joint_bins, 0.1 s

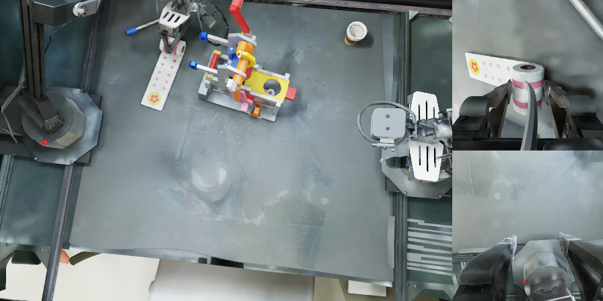R joints 12 -42 32 -3 84 14, -33 -281 245, -1 26 -97, 100 -1 -1, 48. L joints 51 32 0 -14 86 66, 248 205 29, -50 11 -86, 84 -19 -51, 39. Camera -196 22 919, 19 1 -98, 9 -100 1

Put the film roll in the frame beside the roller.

127 128 128 129 128 127 211 128 129 126 129 128 128 0
